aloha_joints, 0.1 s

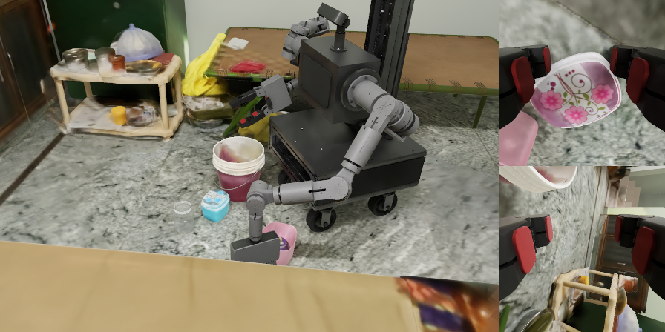R joints 19 -43 50 116 -115 -69 -139, 283 -439 344, 93 0 -36, 36 -1 93, 106. L joints -128 -77 141 -53 -38 74 -121, 503 410 20, 0 0 -100, 100 -2 0, 106. Camera 911 1474 1402, -28 -78 -56, -94 34 0
[-2.231, -1.344, 2.467, -0.925, -0.662, 1.297, -2.105, 1.00, 0.340, -0.743, 0.875, 2.025, -2.010, -1.199, -2.429, 1.00]

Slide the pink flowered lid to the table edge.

[-2.231, -1.345, 2.463, -0.922, -0.668, 1.295, -2.108, 1.00, 0.335, -0.737, 0.878, 2.022, -2.009, -1.203, -2.423, 1.00]
